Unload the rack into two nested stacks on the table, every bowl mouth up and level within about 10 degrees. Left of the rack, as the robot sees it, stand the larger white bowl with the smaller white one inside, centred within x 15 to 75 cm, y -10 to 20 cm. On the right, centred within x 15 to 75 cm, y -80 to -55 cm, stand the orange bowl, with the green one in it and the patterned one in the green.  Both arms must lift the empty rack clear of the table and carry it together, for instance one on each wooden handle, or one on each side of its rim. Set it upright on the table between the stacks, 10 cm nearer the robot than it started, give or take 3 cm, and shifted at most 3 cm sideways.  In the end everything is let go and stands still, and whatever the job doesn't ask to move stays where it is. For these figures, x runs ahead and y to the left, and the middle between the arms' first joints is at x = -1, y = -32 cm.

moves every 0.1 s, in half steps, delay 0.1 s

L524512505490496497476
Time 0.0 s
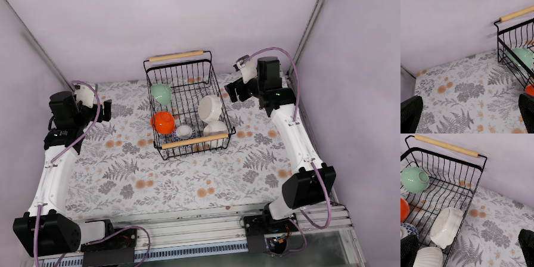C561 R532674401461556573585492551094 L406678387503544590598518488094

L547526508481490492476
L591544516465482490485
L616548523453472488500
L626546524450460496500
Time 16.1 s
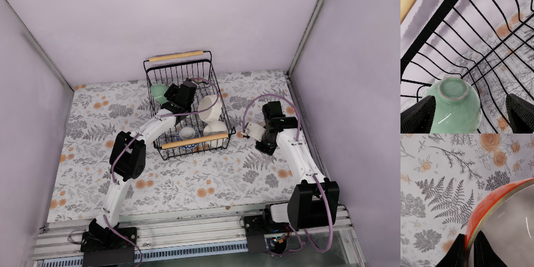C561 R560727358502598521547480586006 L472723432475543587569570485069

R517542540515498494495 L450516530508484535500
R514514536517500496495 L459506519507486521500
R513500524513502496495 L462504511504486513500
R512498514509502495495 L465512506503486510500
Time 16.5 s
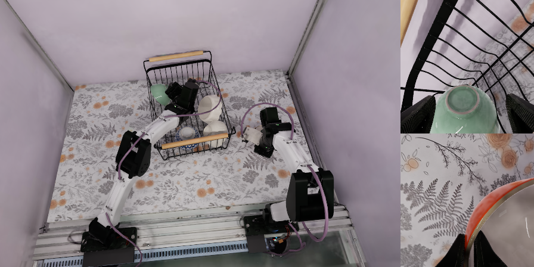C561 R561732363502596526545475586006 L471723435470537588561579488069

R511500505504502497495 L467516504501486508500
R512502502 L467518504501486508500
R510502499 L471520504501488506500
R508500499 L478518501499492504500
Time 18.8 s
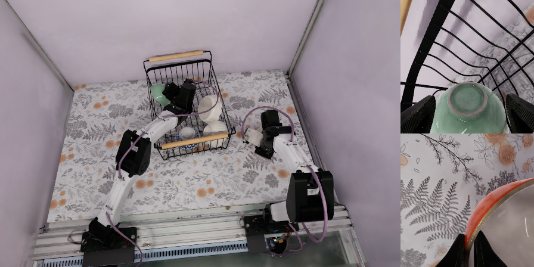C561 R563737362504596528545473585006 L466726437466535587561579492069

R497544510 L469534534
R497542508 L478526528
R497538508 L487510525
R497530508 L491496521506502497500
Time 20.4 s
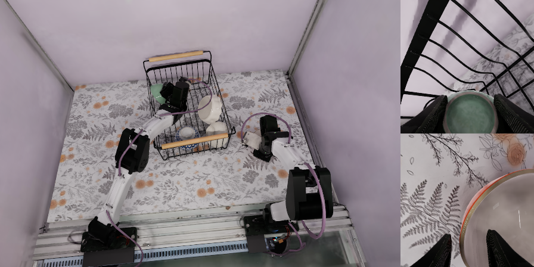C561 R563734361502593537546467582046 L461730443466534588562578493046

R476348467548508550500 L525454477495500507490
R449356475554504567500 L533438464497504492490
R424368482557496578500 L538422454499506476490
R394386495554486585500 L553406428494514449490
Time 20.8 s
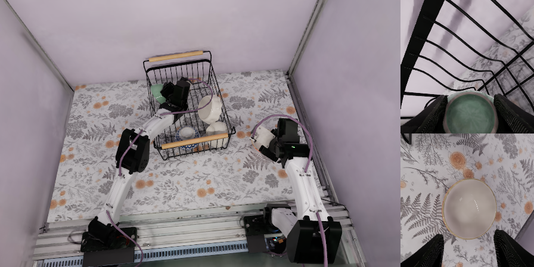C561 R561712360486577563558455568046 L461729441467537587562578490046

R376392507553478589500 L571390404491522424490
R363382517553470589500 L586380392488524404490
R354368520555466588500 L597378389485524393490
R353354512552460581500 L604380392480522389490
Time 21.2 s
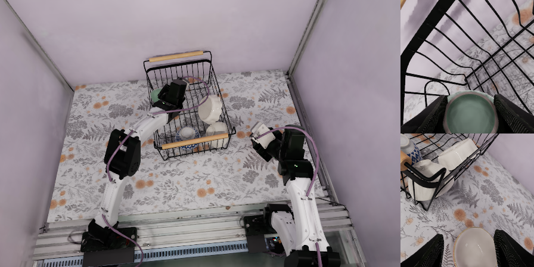C561 R545699361456548576568462563046 L466720429487553584582553479046

R364346505549460575500 L599392390471518392490
R393354499541466562500 L589398386459512394490
R414372493532472548500 L582398381449510393490
R447414491520482533500 L580398379442506398490
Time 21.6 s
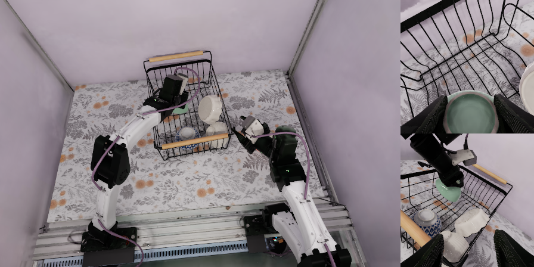C561 R527681362434514574567468567046 L478711415520566573595505469046

R470448494510488519500 L576390381440504402490
R486468496506494513500 L573376382433500405490
R493478495503494508500 L569364382429498406490
R493482495503496506500 L565360381424496412490
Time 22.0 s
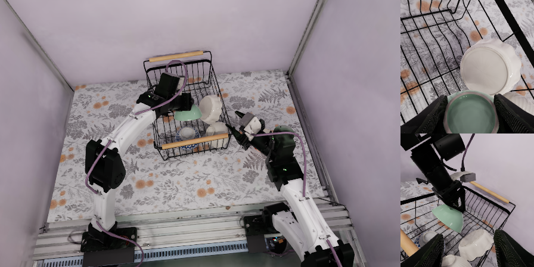C561 R524677362431508572567470568046 L488706401548573549588458477046

R493488495501496504500 L559364381422496418490
R493490495 L556370380419498425490
R495492495 L554378380416500429490
R494494497 L544392395427502440490
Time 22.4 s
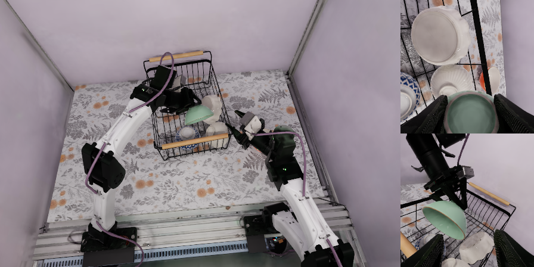C561 R524676362430506571567471568046 L496694388569567526569428503046

R498494498 L536408408438504452490
R500496500 L523426432458504466490
R500496500 L516432452477504475490
R500496500 L512442465488506482490
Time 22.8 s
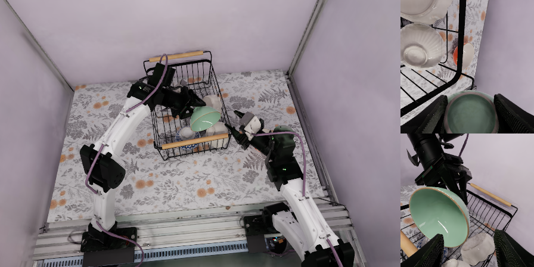C561 R523676361430506571567471569046 L499689381578561512558422523046

R500496500 L508446471496506485490
R500496500 L507448473498506486490
R500496500 L509456475500506488490
R502496500 L507458477502506488490
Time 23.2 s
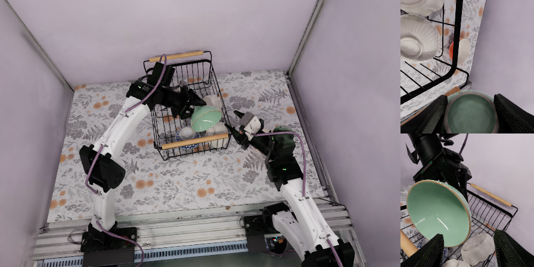C561 R523676361429506571566471569046 L500687379580560510556421526046

R502496500 L504462480503506490490
L502466484505504493490
L502472488505502495490
L501484494
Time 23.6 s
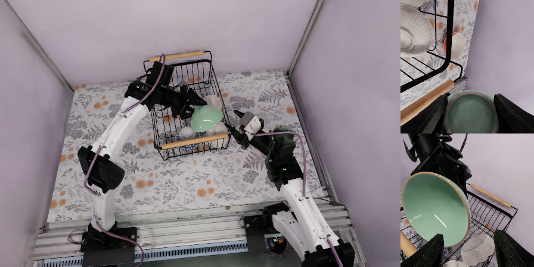C561 R523675361429506571566471569046 L500682377582556508553419525046

hold
L503512504
L503516506
L503516506
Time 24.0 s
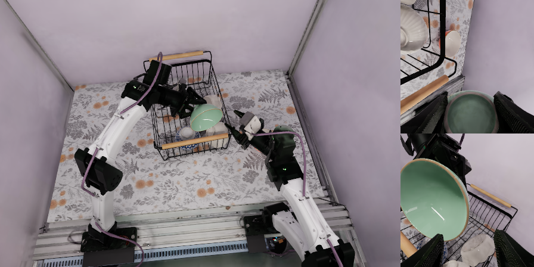C561 R523675361429506571566471569046 L500680377583555509552418524046

L503516506
L501516506
L501516506
L501514506
L501510504
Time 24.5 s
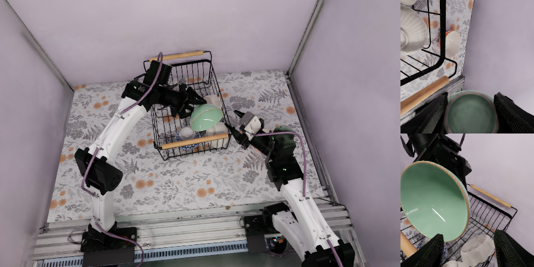C561 R523675361429505571566471569046 L500681377583555509552418524046

L499510504
R484500514 L499510506
R473500525500502502500 L499510506
R472500527 L501510504
R474500533 L499508504
R482496532504506502500
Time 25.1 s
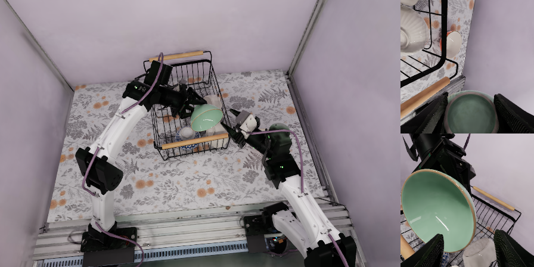C561 R519677364429508570565472570046 L500682377583556508552418524046

R480484528508506503500
R483478520509506505500
R487480521507506505500
R490486519505504505500
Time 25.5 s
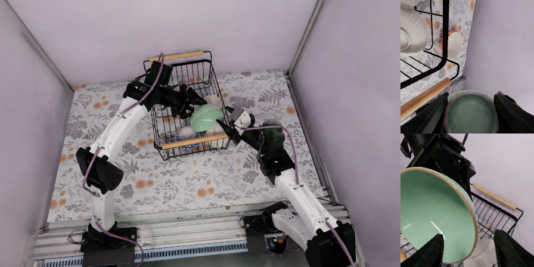C561 R516676366429507571566471569046 L500682377583556509552418524046

R489488521504504502500
R488490519
R488488517
R488490515503502504500
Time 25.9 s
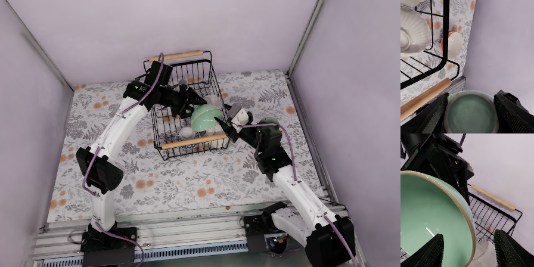C561 R515676369430507571567471569046 L500682377583556509553419524046

R492490513505502505500
R495490509505502505500
R495490505
R498492504
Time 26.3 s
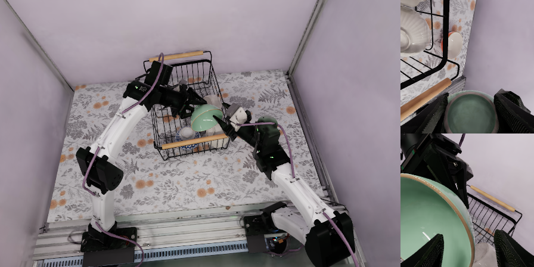C561 R514675370430506572567470568046 L500682377583556509553419524046

R496494503
R498494504
R498498504
hold
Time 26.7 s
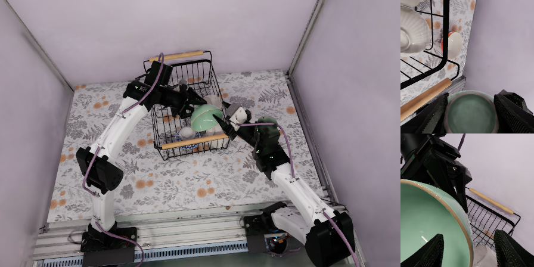C561 R514674370431504572568470567046 L500682377583556509553419524046

hold
R500504500
R500506500
R500506500
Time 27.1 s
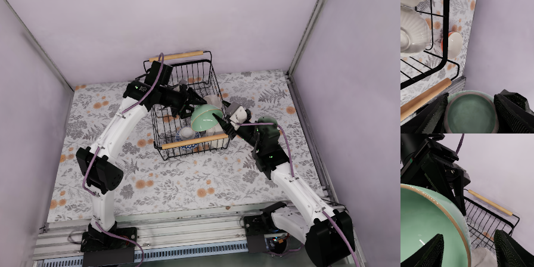C561 R514674370431503572568470567046 L500682377582556509553419524046

R500506500
R500506500
R498506500498500498460
R498506500498500498460
R498506500498500498470
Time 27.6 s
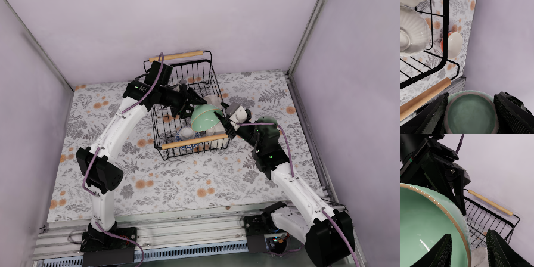C561 R514674370431503572568470567007 L500682377582556509552419525046

R500506502498500498494
R500506502498500498494
R500506502498500500494
R502506500
R500504500
R500504500 L500498498502502500525
R500504500 L500498498502502500525
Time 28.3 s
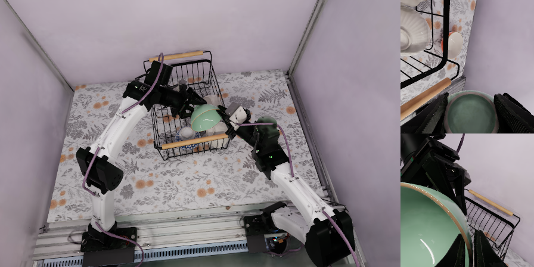C561 R514675370431505572568470567006 L500682377582556509552418525057

R526506487484506496494 L486500512501500504524
R552492472477514493495 L472508527501498510500
R590488459459524489495 L463536534505494527500
R613490454443530487495 L453570538508488545500
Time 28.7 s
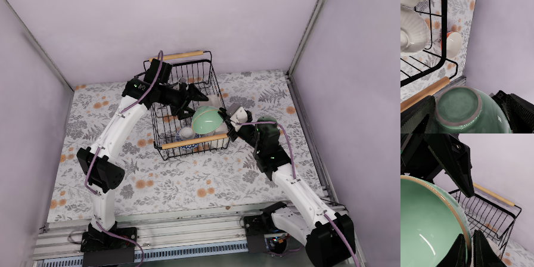C561 R521678368436519575571477566006 L499678380581557512554418520070

R634486464431536489496 L444630531507482571500
R641494469423540490496 L440670529507480590500
R635518481414538495495 L443680523512482598500
R621542485409534501496 L446676515515484603500
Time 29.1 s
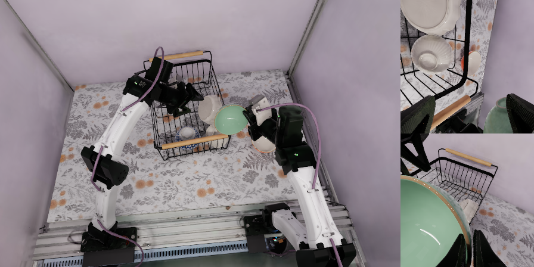C561 R542673368457544579585490552006 L494690384562575522573434520070

R608566491406532508495 L440670509519488607500
R603572495408532513496 L431664505522488612500
R591580497415532517496 L425648501523490608500
R583576498425532519496 L426632497525492602500
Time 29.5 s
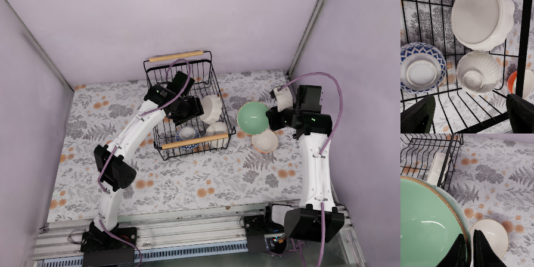C561 R562687372471578555594514530006 L491709382525591532593468516070

R575594497429532521496 L435610504520494579500
R573610497431536521496 L444594515519496559500
R563614494439536522496 L455566521513496540500
R552610490447534522496 L461548521509494527500
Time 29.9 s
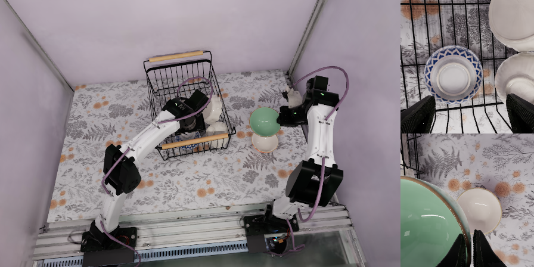C561 R576707374471592527596529504006 L487721380500592539599494514070

R536586488461528519496 L470532516505496521500
R524570485469522518496 L470530510504496519500
R510540485480516514496 L471532504500496518500
R500518488491510511496 L471534502500496518500
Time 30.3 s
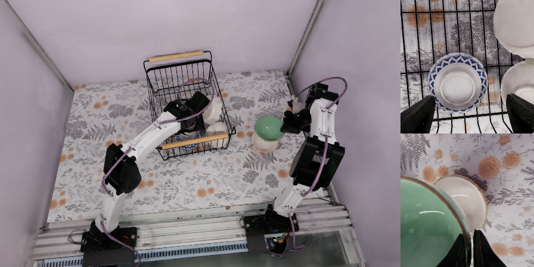C561 R582721373468594513593533487006 L486721382499591542599495514070

R493498491497506508496 L474532501498496518500
R491490491501504508496 L478528501498496514500
R491488491501502508496 L486516500499498508500
R491488491501502508496 L490506499
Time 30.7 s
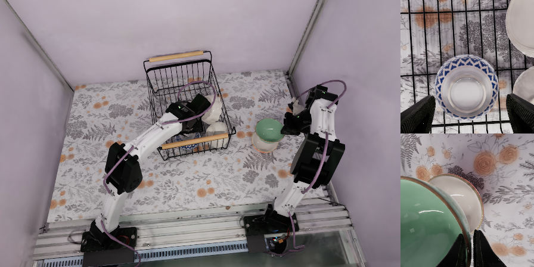C561 R582722373468594512593533485006 L483726382491591541599503516070

R491488491501502508496 L496496499
R489488493501502508496 L500490502
R489488495501500506496 L500490502
R490488497 L500490502
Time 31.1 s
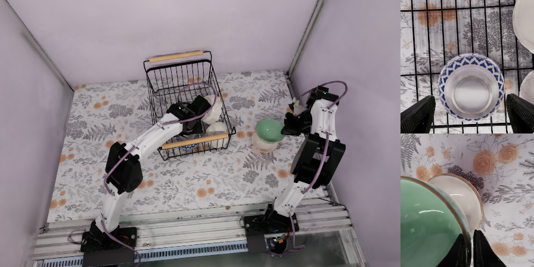C561 R582722372466593512592535484006 L483726382490591541599503516070

R493488495 L500492500
R496490498 L500492500
R498492500 L502492500
L502492500
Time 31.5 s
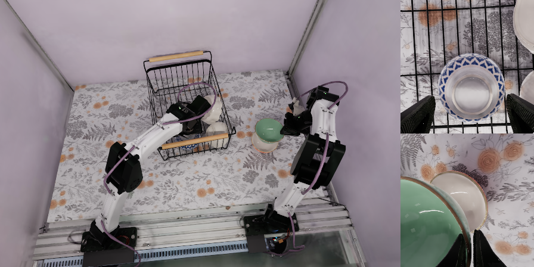C561 R581721372465593513592536484006 L483726382490591541599503516070

L502492500
L502492500
L502492500
L502492500
L502492500
R500522502 L504510499498500498500
R498542500 L506530499495500495500
R496562498 L508544497493500495500
R494570499 L508558497491500495500
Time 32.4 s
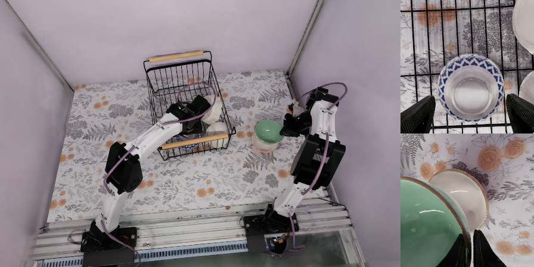C561 R580726370464593510591537483006 L483728382492591541599502516070

R497564508 L508560497492500497500
R500558512506500497496 L508560501494500497500
R504552515506500497496 L506556501
R502548512 L504552501
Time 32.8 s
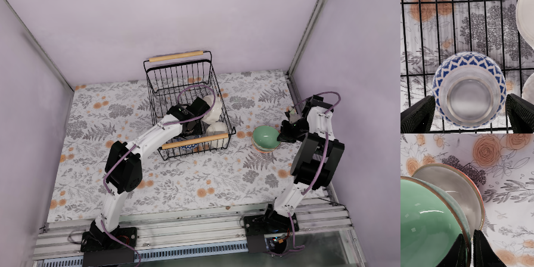C561 R580733369465593511591537483006 L484731382493591540599501516070

R503540510 L504544501
R501538508 L502538498494500501500
R499532506 L502536496494500501500
R498528504 L502536496494500503500
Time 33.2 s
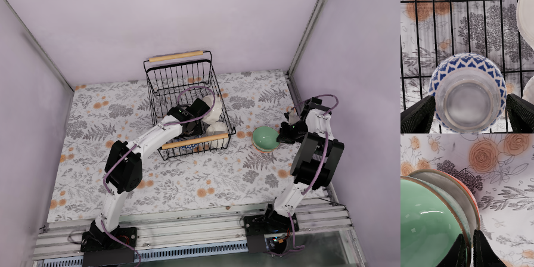C561 R581735371466593514592536484006 L484732383494591541599500516070

R498526502 L502536496494500503500
R498524500 L501536496494500503500
R496526499496500501520 L501536496494500503460
R496526499496500501520 L501530496494500501460
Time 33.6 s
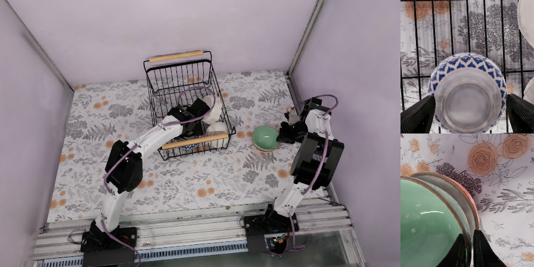C561 R581735371466593514592536485007 L484734383493592540599500516056

R503500494496500501517 L499520496496500501460
R513474490 L503518494496500499460
R500438488506504501522 L501500494496500499460
R483406490516508502522 L501482494496500499460
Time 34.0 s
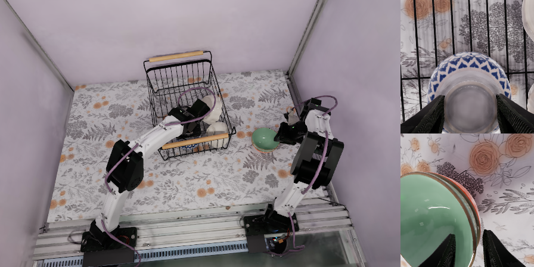C561 R580735371464592514591538484031 L484734383492591540599501516049

R447374487531512508515 L499460494497500496490
R417348485544518516500 L497438496495498493490
R392342480549516526500 L491410505493490473490
R375346482548514534500 L486384514494482455490
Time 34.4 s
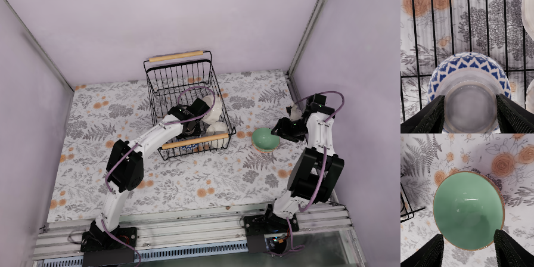C561 R568712368460584536587547488046 L484732383497594534598497517049

R376350494547510542500 L481354520493472431490
R379352499544506548500 L483324520493466410490
R381350501542500554500 L503282504491464392490
R381346501539494555500 L526252489491466380490
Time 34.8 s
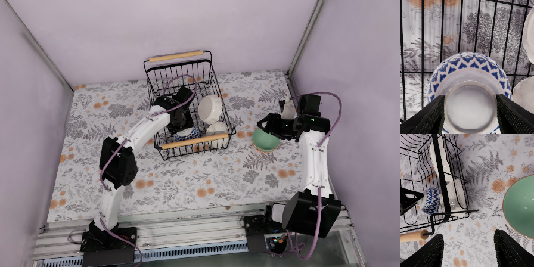C561 R551693366446566552577564498046 L478725387517595526590474535049

R385348502537486555500 L556254471486474375490
R389350502533482555500 L576268459482482375490
R411368505528484546500 L601296454473494378490
R429382507525486539500 L615316452469502379490
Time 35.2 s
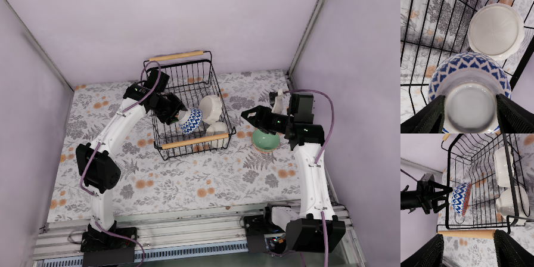C561 R532674365425541552555582515046 L485700384563574521555438556049

R461412509521492525500 L632342464466514385490
R483432510518498514500 L638358473467522391490
R497450508517502506500 L631370484480526407490
R499458506516502502500 L622396491486530422490
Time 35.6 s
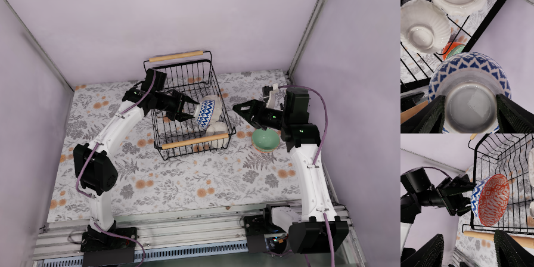C561 R528669365421534551548586517046 L499691384588547511528432568049

R501460506516502500500 L589420485493526447490
R501462506516502500500 L555428481501520464490
R501466506516502498500 L525418477509514475490
R501478504512502500500 L515410476515512478490
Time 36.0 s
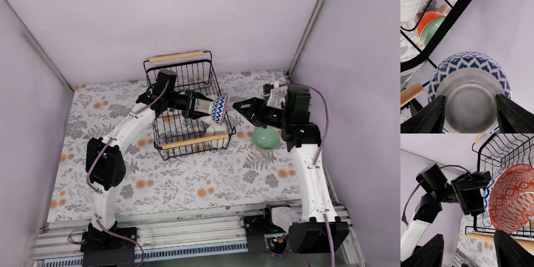C561 R528665366421531553547586521046 L509692385594533502521435573049

R502490502506502499500 L511416475514512482490
L509420475514512484490
R502504502 L507428477514510486490
R502506502 L504434482513506490490
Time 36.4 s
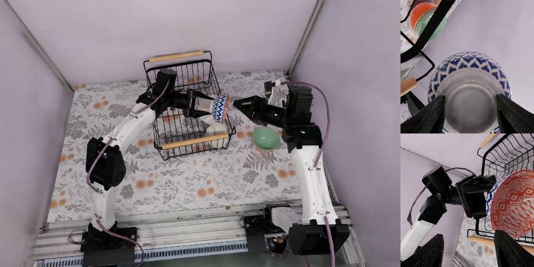C561 R528663366421529554547585524046 L510689384596529499521434572049

R502506502 L502440488513504492490
R502506502 L501452490511502493490
R502506502 L501472496508500497490
R502504502 L502496500
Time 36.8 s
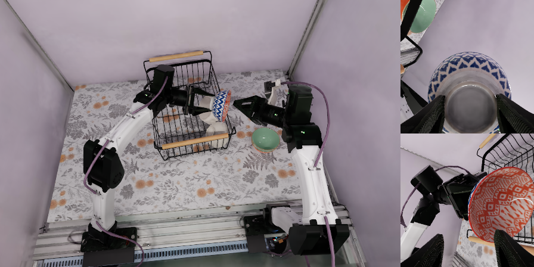C561 R528663366421529554547585523046 L510680382597524499519428567049

R502504500 L501514504
L501520506496498503490
L501520508496498503490
L501520508496498503490
L501518506496498503490
L501518506
L501518506
L501518506
L501518506
L501516506
